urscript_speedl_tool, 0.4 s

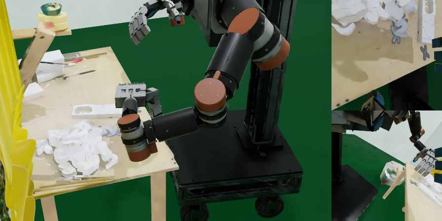R 5 889 1929, 62 57 -54, 76 -29 58, 141, tips -101 -33 150, -163 -200 128, -135 -220 124, -105 -236 123. L -70 1021 1443, 7 99 -9, -54 11 83, 144, tips -104 35 147, -157 205 127, -127 221 126, -94 234 127. Base. Camera 1107, 0 56 83, 100 0 0

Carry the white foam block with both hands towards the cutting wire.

speedl(in_tool([0.000, 0.000, 0.000, 0.00, 0.00, 0.00]), a=5) # right
rq_move(1) # right
set_thumb([0.000, 0.000, 0.000]) # right
set_index([0.000, 0.000, 0.000]) # right
set_middle([0.000, 0.000, 0.000]) # right
set_ring([0.000, 0.000, 0.000]) # right
speedl(in_tool([0.000, 0.000, 0.000, 0.00, 0.00, 0.00]), a=5) # left
rq_move(0) # left
set_thumb([0.000, 0.000, 0.000]) # left
set_index([0.000, 0.000, 0.000]) # left
set_middle([0.000, 0.000, 0.000]) # left
set_ring([0.000, 0.000, 0.000]) # left
set_base([0.049, 0.001, -0.015])
